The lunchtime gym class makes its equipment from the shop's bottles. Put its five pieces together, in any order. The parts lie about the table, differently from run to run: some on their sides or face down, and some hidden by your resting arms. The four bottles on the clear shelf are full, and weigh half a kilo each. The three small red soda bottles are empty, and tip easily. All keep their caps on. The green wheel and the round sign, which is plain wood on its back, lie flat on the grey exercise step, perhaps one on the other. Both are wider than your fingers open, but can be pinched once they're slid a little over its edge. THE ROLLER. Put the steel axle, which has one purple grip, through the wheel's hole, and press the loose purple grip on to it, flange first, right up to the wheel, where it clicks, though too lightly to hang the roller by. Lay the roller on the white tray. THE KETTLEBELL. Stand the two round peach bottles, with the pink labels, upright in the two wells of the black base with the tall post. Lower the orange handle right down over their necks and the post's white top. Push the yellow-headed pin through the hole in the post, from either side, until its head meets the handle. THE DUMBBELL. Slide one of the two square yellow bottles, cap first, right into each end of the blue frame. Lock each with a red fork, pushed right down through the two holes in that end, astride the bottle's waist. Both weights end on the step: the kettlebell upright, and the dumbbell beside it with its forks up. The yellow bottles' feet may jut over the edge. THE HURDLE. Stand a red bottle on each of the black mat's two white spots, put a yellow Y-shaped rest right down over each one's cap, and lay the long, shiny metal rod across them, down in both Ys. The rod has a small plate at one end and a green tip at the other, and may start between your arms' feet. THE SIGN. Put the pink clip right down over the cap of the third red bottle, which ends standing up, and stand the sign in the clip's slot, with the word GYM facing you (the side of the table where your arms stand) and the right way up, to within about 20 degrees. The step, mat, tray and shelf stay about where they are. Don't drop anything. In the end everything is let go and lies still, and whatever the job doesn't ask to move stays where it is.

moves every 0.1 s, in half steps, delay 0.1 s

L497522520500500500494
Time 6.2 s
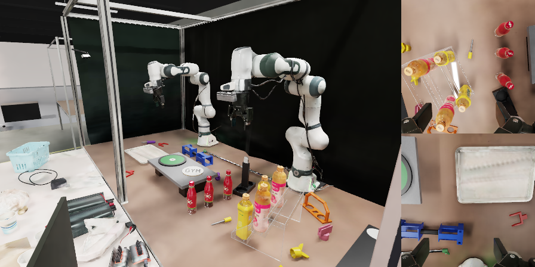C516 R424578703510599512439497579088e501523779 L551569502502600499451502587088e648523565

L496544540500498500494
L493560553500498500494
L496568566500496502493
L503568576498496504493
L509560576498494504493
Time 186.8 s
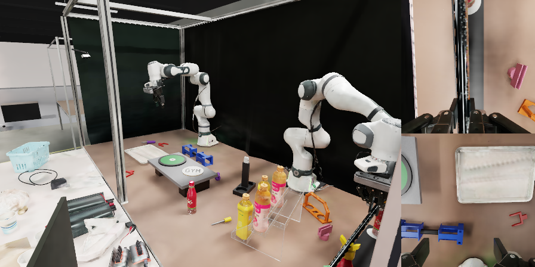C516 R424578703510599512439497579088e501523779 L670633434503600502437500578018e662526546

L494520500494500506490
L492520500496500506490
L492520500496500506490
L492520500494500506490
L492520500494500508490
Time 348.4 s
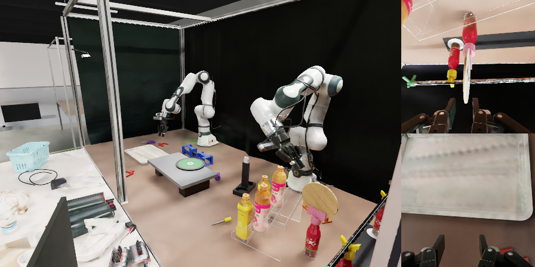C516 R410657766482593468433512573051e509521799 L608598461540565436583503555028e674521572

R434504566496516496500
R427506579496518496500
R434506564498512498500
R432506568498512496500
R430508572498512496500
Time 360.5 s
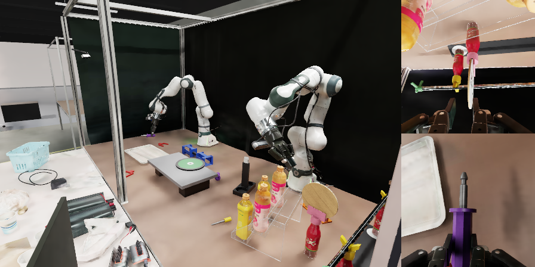C516 R379667802477590462458526587028e475530789 L601599468537566434585504552028e674521573

L476492594491500515500
L486490573493500512500
L485492575491500513505
L483492579493500514505
L477494590491502517505
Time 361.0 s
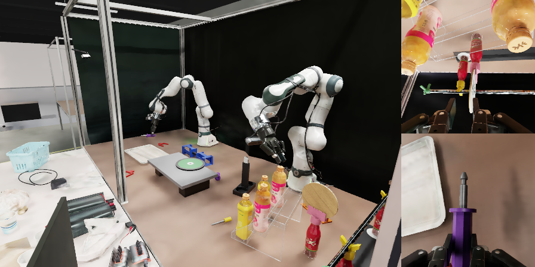C516 R379667802477590462458526587028e475530789 L595599481532566432586509550030e678521576

L486492573491502515500
L487492575491502515500
L485492579491502517500
L477492588491502519500
L486490569491500517500
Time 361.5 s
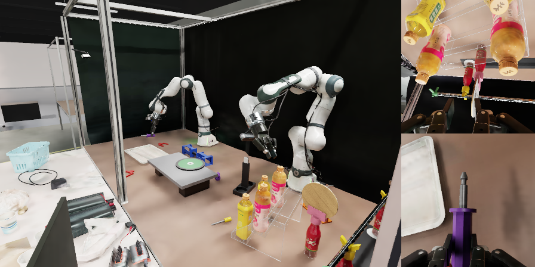C516 R379667802478590463458526587028e475531789 L588599494525566429587516547033e681521578

L486490571491502517500
L485492575491502519500
L479492585491504523500
L486492569491502519500
L486492569491504521505
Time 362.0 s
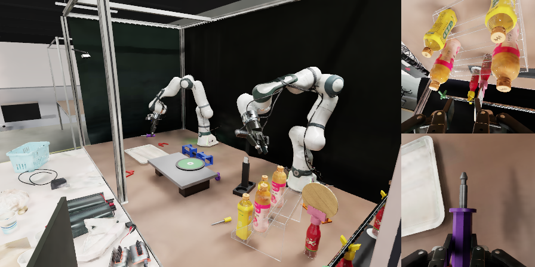C516 R379667803478590463458526587028e475531788 L582599508517565426587525543033e683522580

L484492573491504523505
L477492584489506525505
L484494565491504523500
L482494569491506525500
L478496571494506526500
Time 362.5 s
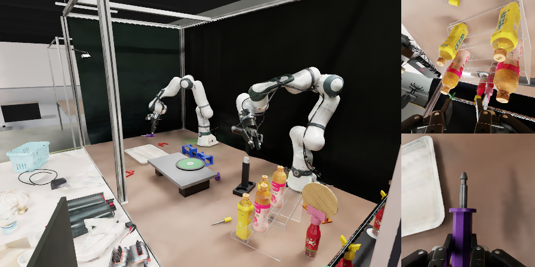C516 R379667803478590463458526587028e475531788 L576599521508563423586535537038e685522581

L471496582492510531500
L480494563493508524500
L480494565494508526500
L476494570494510530500
L471494580494512534500
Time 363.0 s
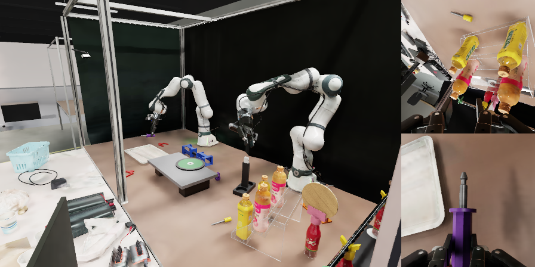C516 R379667803478590463458526587028e475531788 L570599533497560420583546532038e687523583

L480494561494508528500
L480492563492510529505
L474490566492512531505
L467488576492514535505
L475488556492512531500
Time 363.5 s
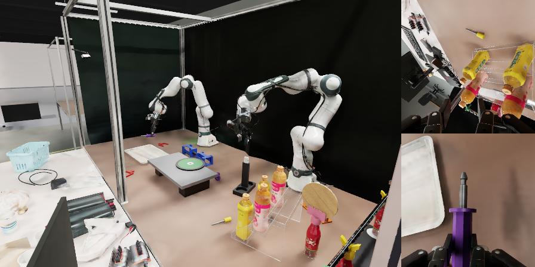C516 R379667803478590463458526587028e475531788 L564599547484558420578557526042e688523584

L471486556490514531500
L465486558490514535500
L460486571488516537500
L469486554490514531500
L465490558492516531500
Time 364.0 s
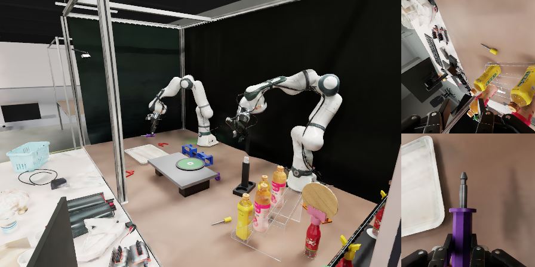C516 R379667803478590463458526587028e475531788 L558599560470553420570569519043e688523585

L458492563492516533500
L450492575492518537500
L461496558494514528500
L458502565496516526505
L450502569496516528505
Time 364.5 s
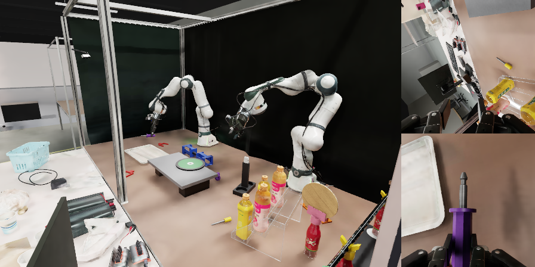C516 R379667803478590463458526587028e475531788 L553597572456544422559580512043e688524587

L443502582496518532505
L452502567498514526500
L446502573500516526500
L441500578500516526500
L435498588500518530500
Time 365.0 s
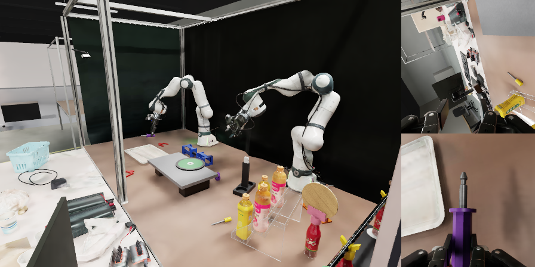C516 R379667803478590463458526587028e475531788 L548598584444536425549587506048e684523589

L446502569501514524500
L444508570501514524500
L442512572499514524500
L437514582500516528500
L448514565501512522500
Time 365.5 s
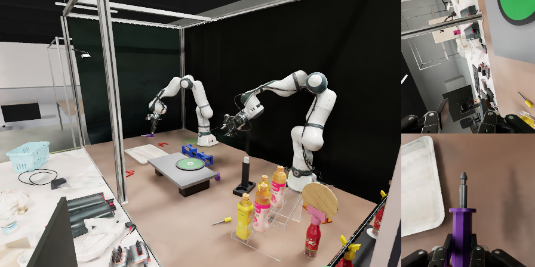C516 R379667803478590463458526587028e475531788 L542599597433528431537593502048e677522590

L446526565503512522500
L444532568503512522500
L440540576503514524500
L450536561503512520500
L452550561505512518500
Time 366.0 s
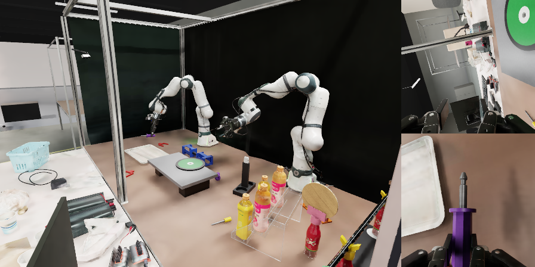C516 R379667803478590463458526587028e475531788 L536604609426520436527596499048e663521591

L451558559505512520500
L450568565505514522500
L459556555507512518500
L463568552507512516500
L465572552507514518500
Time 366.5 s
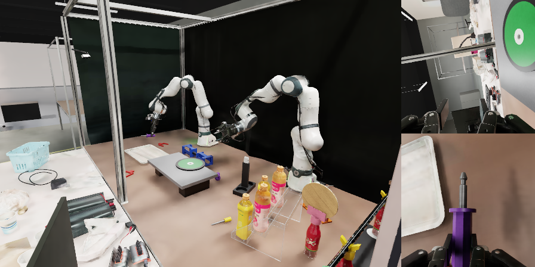C516 R379667803478590463458526587028e475531788 L531614616421514440520598498048e645524591

L467578554507516520500
L473564546507514516500
L474572542507512514500
L472576538507512516500
L470584540507514518500
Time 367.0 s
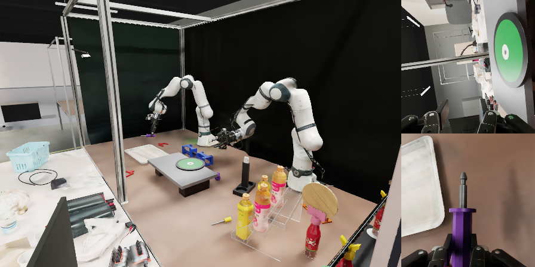C516 R379667803478590463458526587028e475531788 L528627621417510445514599497048e629531592

L476568536507512516500
L476576536507512516500
L474578538507512516500
L474584540507512516500
L478568535507510514500
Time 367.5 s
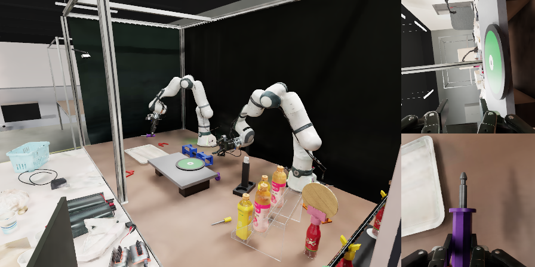C516 R379667803478590463458526587028e475531788 L526640623414506449509600497048e616540594

L480566533507510514500
L478558531509510513500
L478552529509512513500
L480546529507510514500
L484536527507510512500
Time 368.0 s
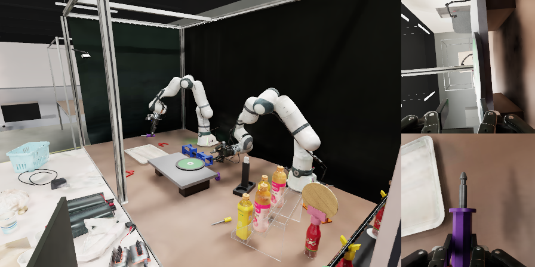C516 R379667803478590463458526587028e475531788 L524652625413504451506600498048e607549598

L486530527507510512500
L485524525507510512500
L487520523507508510500
L487520523507508510500
L487520523507508510500
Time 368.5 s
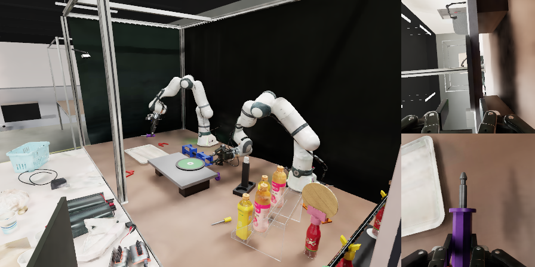C516 R379667803478590463458526587028e475531788 L523658626412503452505600497048e604554599

L487522523507510510500
L487518523507510510500
L489512521507508510500
L491506521509508509500
L491502523509508509500
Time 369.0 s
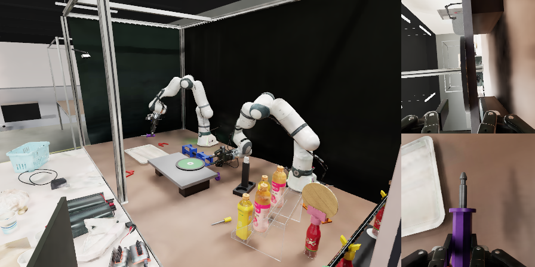C516 R379667803478590463458526587028e475531788 L523660626412503452504600497048e603556600

L491502523507508510500
L491502523507508510500
L491502523507508510500
L493502520507508510500
L493504520507508510500
L493504520507508510500
L493504520507508510500
L493504520506508508500
L491504521506508508500
L493504516506508508500
L493502514504506506500
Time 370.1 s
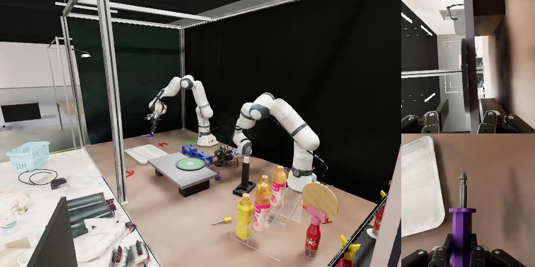C516 R379667803478590463458526587028e475531788 L522660627412502453503600498048e602557601

L495502512504506506500
L495502512504506506500
L495502512504506506500
L495502512504506506500
L495502512504506506500
L495502514504506506500
L497502510502504504500
L498502506
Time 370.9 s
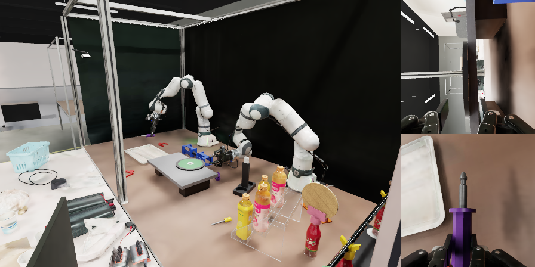C516 R379667802478590463458526587028e475531788 L522660628411501455501600500048e602557601

L498500506
L498500504
L498500504
L498500504
L498500504
L498500504
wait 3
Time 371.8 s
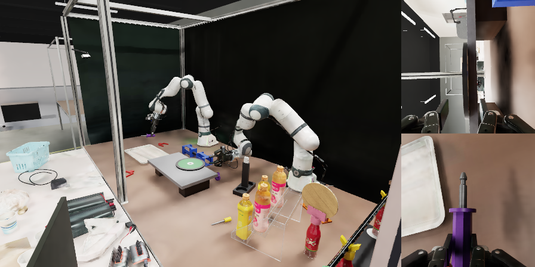C516 R379667802478590463458526587028e475531788 L522661629411500455500600500048e602558601

hold
L479498489
L461498480
L446498471
L442504467
L452508475
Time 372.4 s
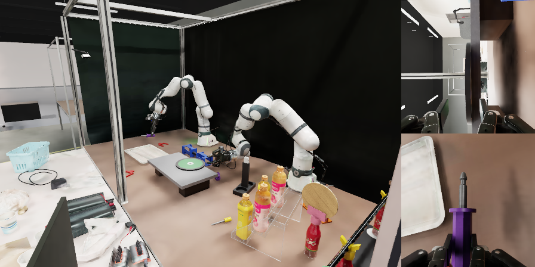C516 R379667802478590463458526587028e475531788 L517659627410498455497600500048e602558600

L459508478502500494500
L465508482502500494500
L469510486500500494500
L471510486500500492500
L473510488500500492500
